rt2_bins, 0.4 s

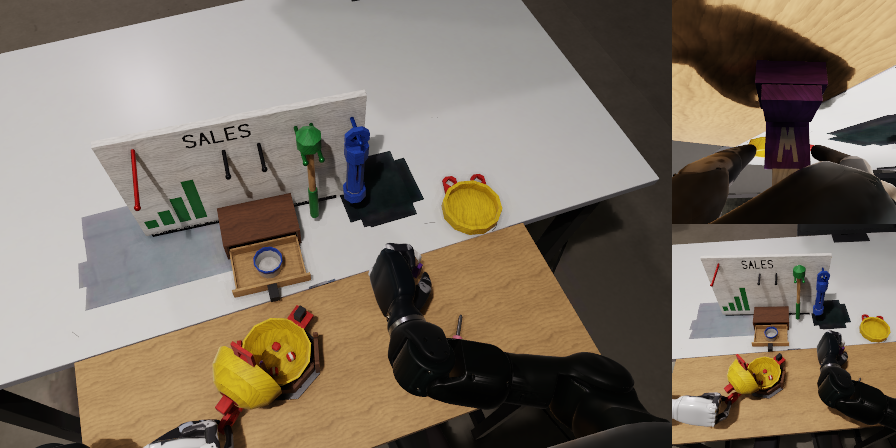R 488 -148 47, 42 -57 -70, 80 60 0, 42, tips -31 79 171, -33 140 178, -32 98 117, -52 101 114, -69 103 109. L 319 189 54, 61 -59 -54, -69 -72 1, 7, tips -7 95 171, -7 128 182, 6 98 122, 25 101 123, 44 103 122. Camera 141 72 862, 48 -13 -87, -25 -97 0

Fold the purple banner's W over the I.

0 131 124 131 166 158 131 129 128 128 128 128 128 128 128 128 128 128 128 128 128 128 128 128 128 128 128 128 128 255 128 128 128 128 128 128 128 128 128 128 128 128 128 128 128
